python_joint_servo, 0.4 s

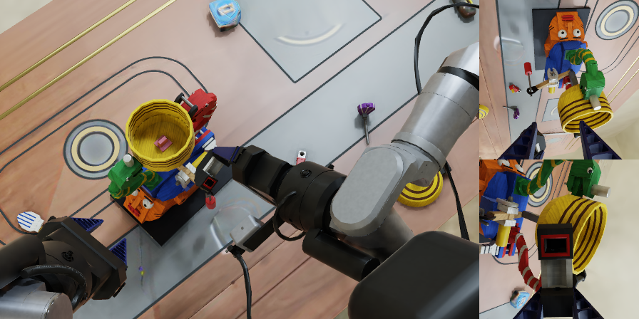R joints -111 -55 68 -135 -55 90 -97, 425 -14 267, 78 24 -58, 48 36 80, 24. L joints -83 82 -33 -94 113 90 -53, 421 188 304, 27 -43 -86, 96 22 19, 39. Camera 142 183 1201, 26 -21 -94, -63 -78 0
right.servo_j([-1.930, -0.963, 1.182, -2.360, -0.959, 1.572, -1.688])
right.gripper.move(0.024)
left.servo_j([-1.447, 1.427, -0.584, -1.633, 1.979, 1.568, -0.933])
left.gripper.move(0.039)

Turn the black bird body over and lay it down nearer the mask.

right.servo_j([-1.908, -0.886, 1.165, -2.333, -1.057, 1.643, -1.515])
right.gripper.move(0.000)
left.servo_j([-1.309, 1.668, -0.569, -1.862, 1.949, 1.460, -0.847])
left.gripper.move(0.038)
